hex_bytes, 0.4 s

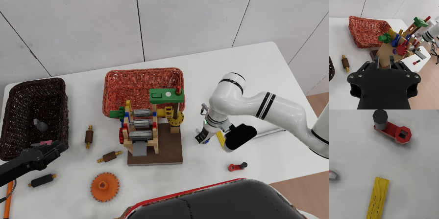R 143 755 263, 0 100 0, -83 0 -55, 15. L -263 532 164, 62 45 64, 77 -50 -40, 23. Camera 792, 0 89 45, 100 0 0

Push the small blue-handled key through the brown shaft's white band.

88D847526783711783FFF9059768CA96B85E6939DF
